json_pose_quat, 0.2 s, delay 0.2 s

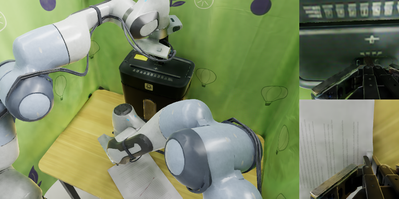R 366 99 44, -2 4 -100, 53 85 2, 9. L 670 56 406, 24 0 -97, 2 100 0, 0. Camera -84 -211 1001, 64 27 -72, 39 -92 0
{"right": {"position": [0.366, 0.099, 0.044], "rotation": [0.017, -0.274, -0.962, -0.014], "gripper": 0.009}, "left": {"position": [0.670, 0.056, 0.406], "rotation": [0.119, 0.008, 0.993, 0.001], "gripper": 0.000}}

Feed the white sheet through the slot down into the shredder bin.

{"right": {"position": [0.359, 0.067, 0.112], "rotation": [-0.015, -0.286, -0.958, -0.013], "gripper": 0.000}, "left": {"position": [0.674, 0.065, 0.418], "rotation": [0.128, -0.001, 0.992, -0.001]}}
